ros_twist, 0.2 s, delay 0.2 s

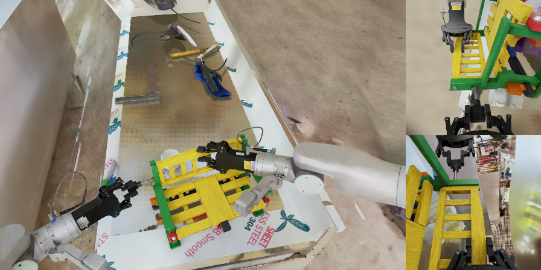R 529 8 179, 45 88 -14, 20 5 98, 23. L 482 201 132, 54 -84 -7, -21 -5 -98, 23. Camera 121 71 694, 68 -10 -73, -15 -99 0

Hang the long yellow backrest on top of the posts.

right_twist: {linear: {x: -0.001, y: 0.001, z: 0.001}, angular: {x: 0.00, y: 0.00, z: 0.00}}
right_gripper: {position: 0.000}
left_twist: {linear: {x: 0.000, y: -0.010, z: 0.003}, angular: {x: 0.00, y: 0.00, z: 0.00}}
left_gripper: {position: 0.000}
